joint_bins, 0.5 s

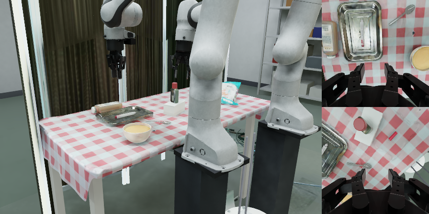R joints 17 -11 25 -142 17 134 30, 332 79 220, -5 13 -99, -71 -70 -6, 45. L joints 45 -10 -32 -138 -6 128 60, 457 353 233, -2 1 -100, -100 -4 2, 40. Camera -651 904 468, 77 -56 -30, -58 -81 0

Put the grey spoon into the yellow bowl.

135 142 134 144 101 126 88 135 129 128 127 128 128 128 128 120
